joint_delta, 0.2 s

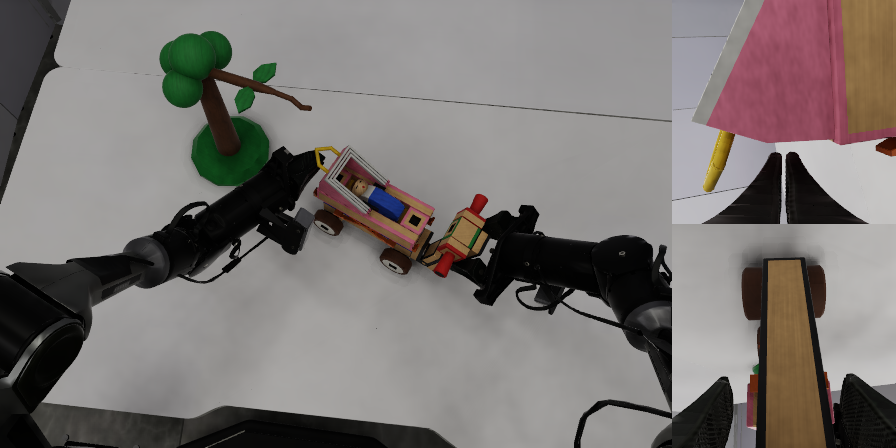R joints -1 102 -58 60 49 72, 365 -166 144, 26 64 -72, -92 40 2, 53. L joints -24 113 -53 21 -43 80, 456 62 165, 77 -59 -25, -19 17 -97, 0. Camera 108 -23 870, 34 5 -94, 15 -99 0

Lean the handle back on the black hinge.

R499500507501497491501
